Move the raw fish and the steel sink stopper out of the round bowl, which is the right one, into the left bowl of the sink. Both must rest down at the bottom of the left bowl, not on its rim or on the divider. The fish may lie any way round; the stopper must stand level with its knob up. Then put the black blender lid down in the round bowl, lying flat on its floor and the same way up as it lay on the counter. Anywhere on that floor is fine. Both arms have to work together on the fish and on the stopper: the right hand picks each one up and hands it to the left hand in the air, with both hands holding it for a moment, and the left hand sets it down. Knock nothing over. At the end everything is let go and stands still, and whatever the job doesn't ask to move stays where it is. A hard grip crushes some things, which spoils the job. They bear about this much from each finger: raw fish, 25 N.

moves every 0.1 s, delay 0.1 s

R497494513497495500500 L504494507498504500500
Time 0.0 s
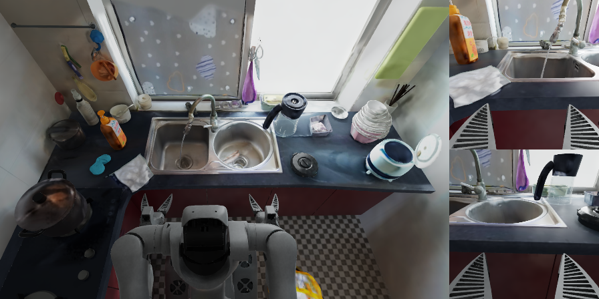C555 R552780372499537593600498502119e533711218 L421778370498536593600502501119e438710215

R494487526494491499500 L509488514497507501500
R491485526496491499500 L510487515498507500500e464510501
R489484527496491500500 L510487515498507500500e458513503
R490483531494489500500 L514487516497509501500
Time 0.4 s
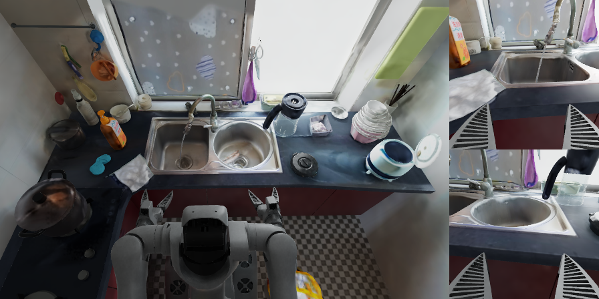C555 R551777380490544589599497512119e541723222 L423774374505539592600502493119e431714215

R489483528496491500500e549576544 L511487514498507500500
R489481530497491499500e568577570 L511487515498507500500
R490481533495488498500 L512486517497508500500e448529521
R493481530497490498500e553564610 L511486516498507500500e436513522
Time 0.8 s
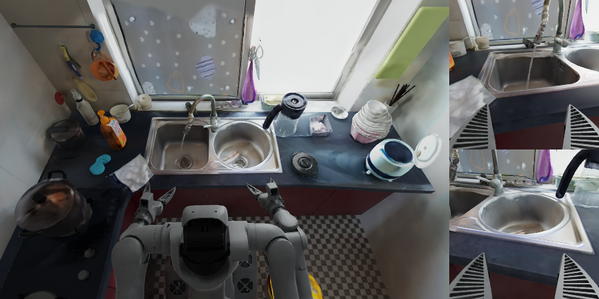C555 R547773389479552583597500525119e560751242 L426770380514543589599502484119e419723219

R496479534497491498500e576522605 L514488515497509502500
R497479537495490497500 L514486516497510502500
R500484531495492496500e584464564 L512488514498508502500
R501485536493492494500e585443564 L510487516498507502500
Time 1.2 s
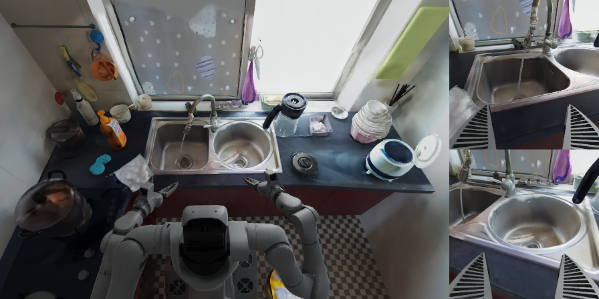C555 R543768398469557576593502537119e583761275 L430765385524547585596501473119e395730231

R498488541491493494500e574428563 L509485519497509502500
R499492531494495495500e548440543 L505485517499507502500e460504543
R498495530494497494500 L505485518500506503500e456480537
R490502530491497495500 L513488516498508503500
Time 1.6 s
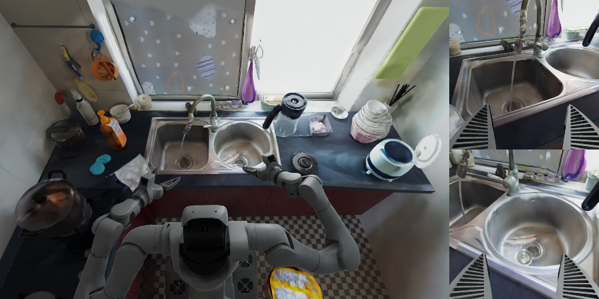C555 R540766411466567566590501545119e607739297 L434760391532551580593500463119e382738249

R496497529494499495500 L509489514499507503500
R496496530495499494500 L511491513499507504500e470466532
R488500532492497494500 L519492512498508505500e468455537
R499484533498500495500e495491554 L513495508499506504500
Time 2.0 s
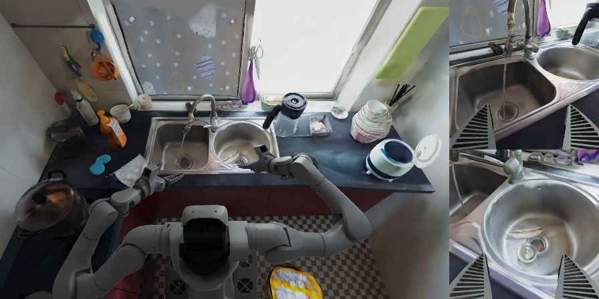C555 R536772418468577555588503547119e613720313 L440756396538554575589502454119e368729263

R498477534499500496500e488510558 L507497505500504502500
R491481541496499495500e474517578 L517495507500506503500
R483485549493497494500e463513593 L527493511500509505500e484458541
R480484545495495494500e465501583 L522493510501507505500e488462534
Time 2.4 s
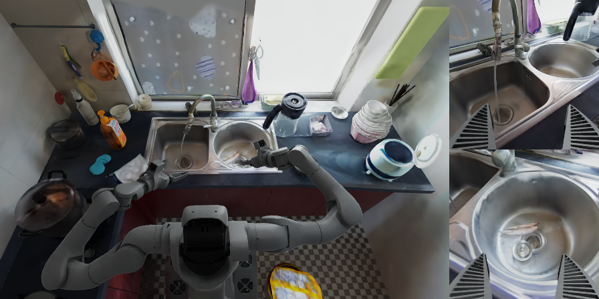C555 R538775424472582550590503544119e609722327 L446755399542557571584505446119e361718274

R477491545494494493477e462493578 L522496507499507505500
R479498543494495493477e461489568 L527496508499508506500
R484495535497497496490 L523494510501507505500
R488508523496498497469 L522494508500507505495
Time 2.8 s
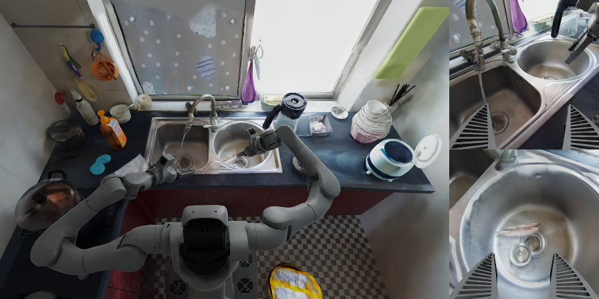C555 R532778437478589539588501548094e596723351 L455753402544561566578510438119e358702289

R492524517495498496468 L523495508499507505495
R492530515494498496485e480489522 L524494509500508505500e506480534
R493514510496499498500e491485514 L515494506501505503500
R494509512497500498471 L518482513504506504500e501497532
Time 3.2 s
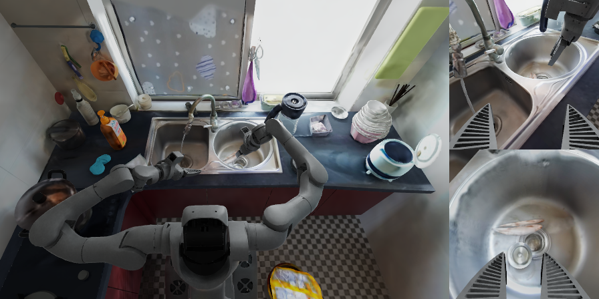C555 R529790442482594530586500551061e587721360 L463756403547566559571511431114e359693300

R495522510494499497470 L523476517505508505500e501512557
R493533505492498496486 L529474519504510507500e505526576
R493529504492499495500 L538472519504513508500e512526590
R494530500491499495500 L548470518505516509500e521516598
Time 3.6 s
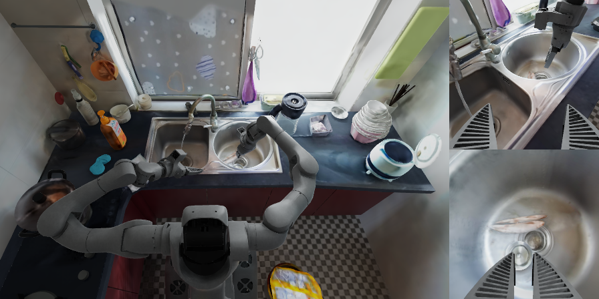C555 R528801444487597521586500551030e579718367 L466757406547568557570511429114e360697311

R495526500492499495500 L552469516505518511500e527502596
R495514501496500497500 L544471512506516510500e524488576
R495512500496500498500 L535473511506513509495e522480557
R498516496495500497500e483493508 L523475512506508505495e516480535
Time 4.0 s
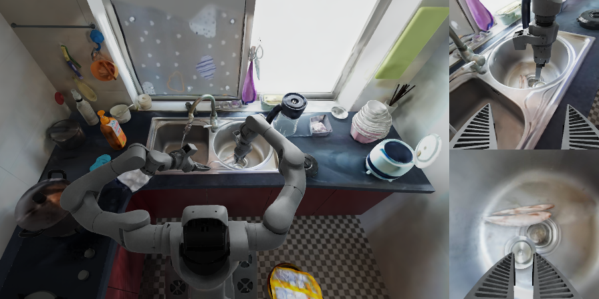C555 R527811443493599511586500551030e568716372 L478754409549572550558516420113e364701333

R497514497496500497500e483492508 L514483510503505502500
R494507501498500499500 L509493506501503502500
R496506501498500499500 L507497503501503502500e505486509
R499507500498500499500 L506497501e503482504
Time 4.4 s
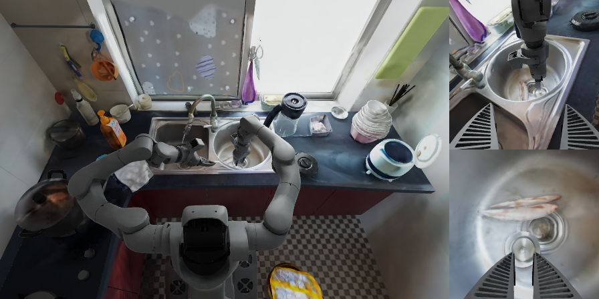C555 R527817441497600505586500551030e562714375 L484749412549573548551521417109e369696342

R499506498498499499500e491492504 L505492505501501500500
R500505498498499499500e493490504 L504494505
R495499504 L504497503501501501500
R496500503500500500500 L503499501e502485502
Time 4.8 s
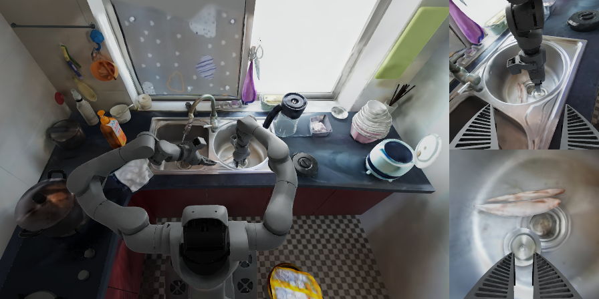C555 R527820440499600501585500552030e559713376 L486748412549573548550521416109e369692344

R498504500498500499500e490494503 L503499502500501501500e502482501
R499504499e490492503 L503491506
R493496505 L502494504
R496497503 L501497502
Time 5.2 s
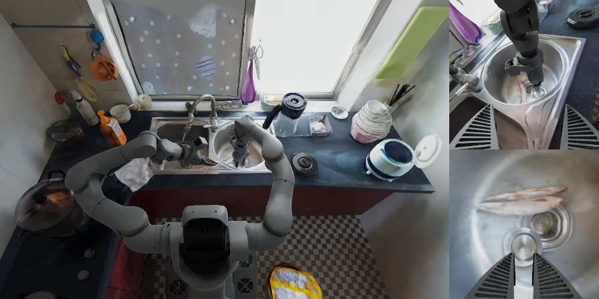C555 R527822439500600500585500552030e556711377 L486748413549574547548522415109e370688344

R498499501 L501498501
R498500501 L501499501
R498500501
hold
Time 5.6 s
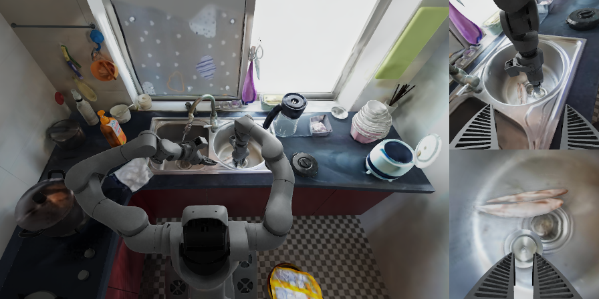C555 R527822440499600500585501552030e556711377 L486748413549573547548522415109e370688344

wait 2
R500502500
R500504500
R500506499
R501506499
R502506499e500494501
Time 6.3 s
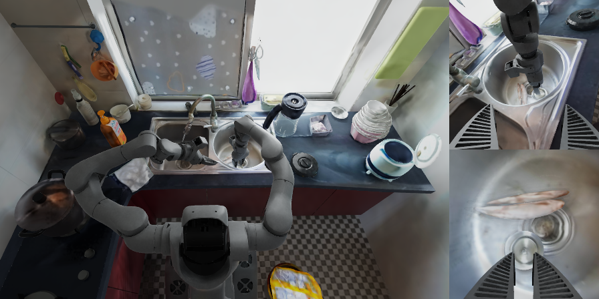C555 R526823440499600500586501552030e556711377 L487748413549573547549522415109e370688344

R502507499e500493501
R496501504
R497502502
R499504500
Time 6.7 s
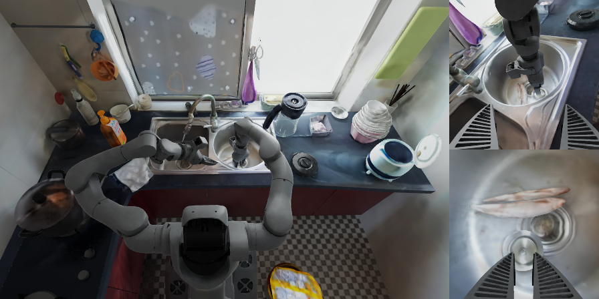C555 R527825440499600500585500552030e555710377 L487748413549573547549522415109e370688344

R500506499
R501507499
R502507499e499496501
R502507499e499495501
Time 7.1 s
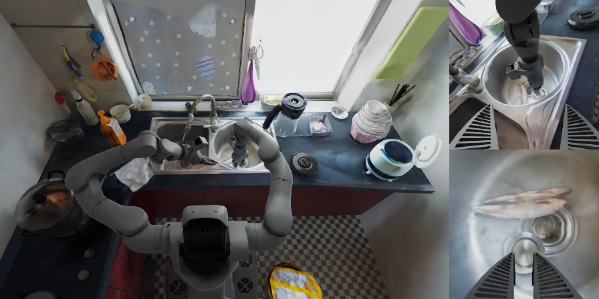C555 R527827439499600500586501552030e555711377 L487748413549573547549522415109e370688344

R496501503
R497503501
R499503500
R500505499
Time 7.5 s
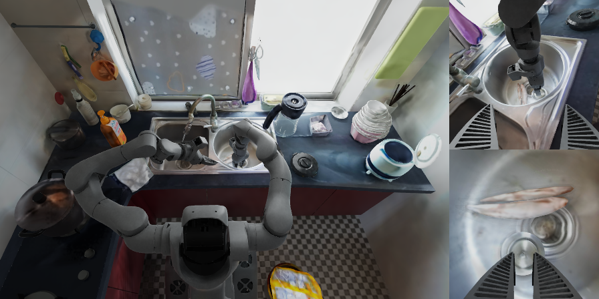C555 R527828440499600500585500552030e554710377 L487748413549573547549522415109e370688344

R500506499
R501506499
R502506499
R502506499e499497501
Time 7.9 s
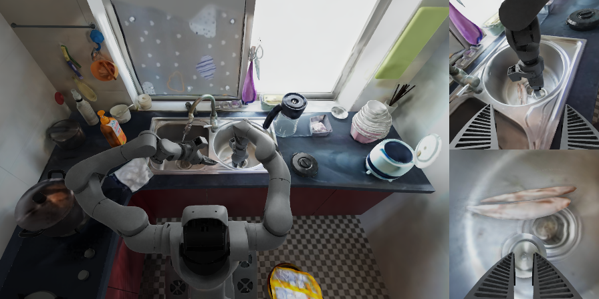C555 R526829440499600500586501552030e554711377 L487748413549573547549522415109e370688344

R502506499e499497501
R496501502
R498503500
R500504499
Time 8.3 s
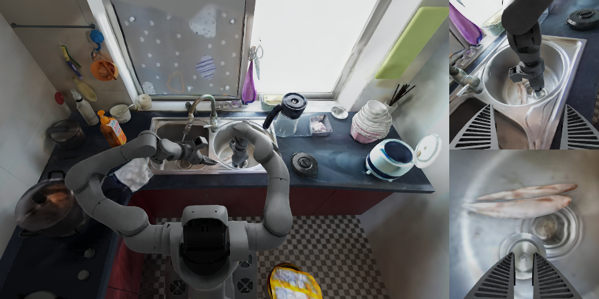C555 R527831440499600500585500552030e553711377 L487748413549573547549522415109e370688344

R500505499
R500506499
R500506499
R500500500
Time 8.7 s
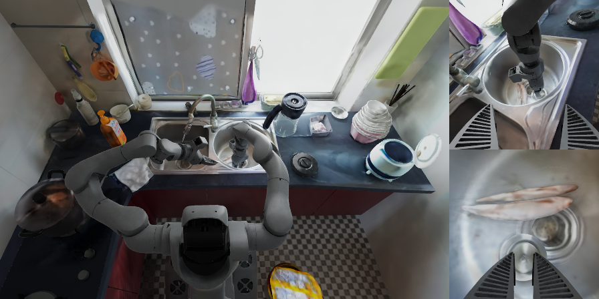C555 R526832440499600500586501552030e552711377 L487748413549573547549522415109e370688344

R500500500500500500500
hold
hold
R500501499500500500494
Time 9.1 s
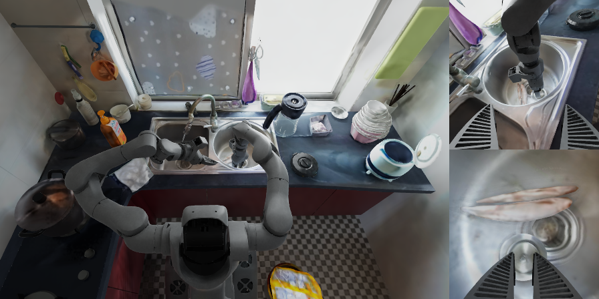C555 R526832441499600500586501552030e552711377 L487748413549573547549522415109e370688344

R500501499500500500494
R500501499500500500488
R500501499500500500488
R500501499500500500489
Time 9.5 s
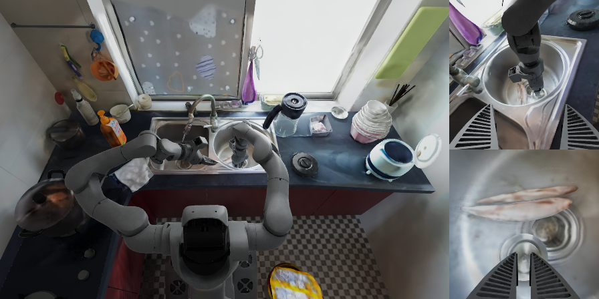C555 R526832441499600501586501552017e552711377 L487748413549573547549522415109e370688344

R500501499500500500492
R500501499500500500494
R500500499500500500494
R500500499500500500495
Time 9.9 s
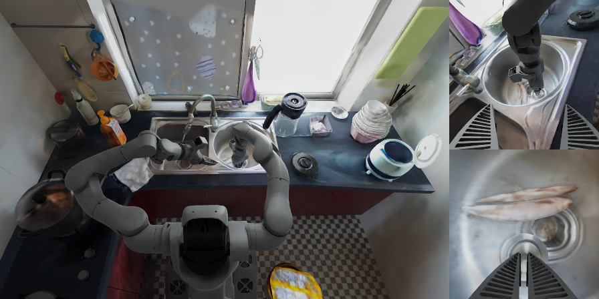C555 R526832441499600501586501552010e553711377 L487748413549573547549522415109e370688344

R499501500500500500495
R499501500500500500504
hold
hold
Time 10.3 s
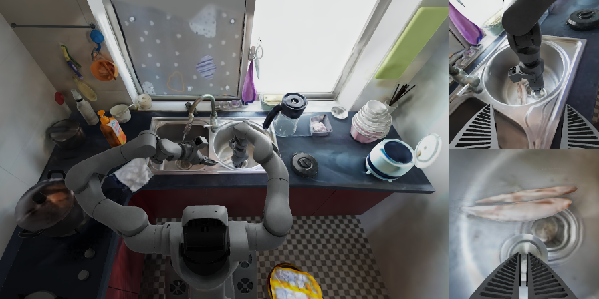C555 R526832441499600501586501552010e553711377 L487748413549573547549522415109e370688344

hold
R500486501
R500471504501500502500
R501465507502500502500
R502464508504500503500 Le500489498
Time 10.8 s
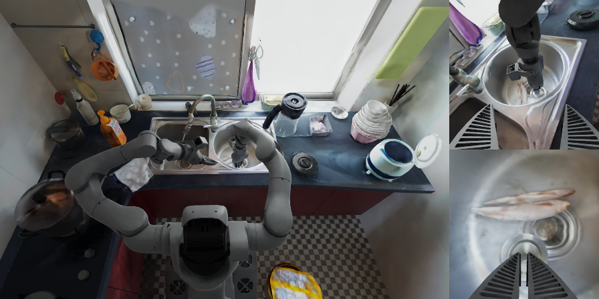C555 R525826441497600501585502552010e556706377 L487748413549573547549522415109e370688344

R499462508504500504500 Le500487497
R500461510505500505500 L499493503
R497461507505499506500
R496460505505499506500 L499502499
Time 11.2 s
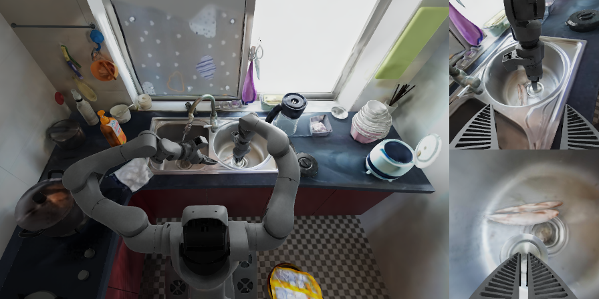C555 R525812442491599506585505553010e565696376 L487747413549573547549522415109e370685344

R495459505505500506500 L499502499
R493460503504499507500 Le500488498
R492461500502498507500 Le500488497
R492461498502498506500 L501494503
